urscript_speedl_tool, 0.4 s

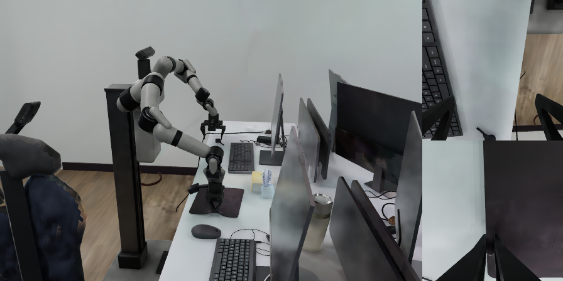R 16 796 1347, 0 100 0, 17 0 98, 8. L 10 693 1949, -2 100 2, -100 -2 9, 89. Camera 822, 0 34 94, 100 0 0

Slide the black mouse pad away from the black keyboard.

speedl(in_tool([0.024, -0.107, 0.043, 0.00, 0.01, 0.28]), a=5) # right
rq_move(255) # right
speedl(in_tool([0.000, 0.000, 0.000, 0.00, 0.00, 0.00]), a=5) # left
rq_move(2) # left
